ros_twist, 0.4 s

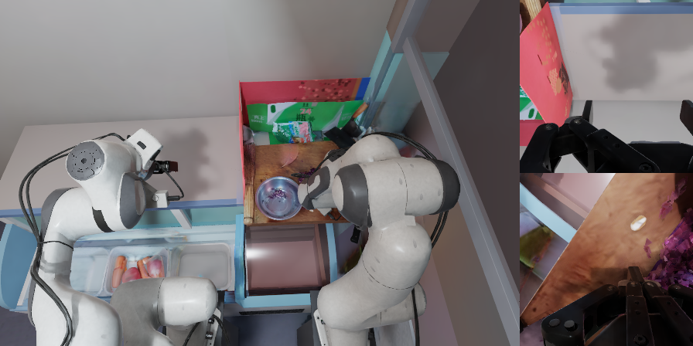R 416 -227 15, 0 0 -100, 80 60 0, 0. L 345 314 405, 48 0 -88, -3 100 -2, 87. Camera -102 -1 1136, 51 2 -86, 0 -100 -2

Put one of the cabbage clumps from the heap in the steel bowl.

right_twist: {linear: {x: 0.042, y: 0.029, z: 0.000}, angular: {x: 0.00, y: 0.00, z: 0.00}}
right_gripper: {position: 0.000}
left_twist: {linear: {x: 0.000, y: 0.000, z: 0.000}, angular: {x: 0.00, y: 0.00, z: 0.00}}
left_gripper: {position: 0.087}
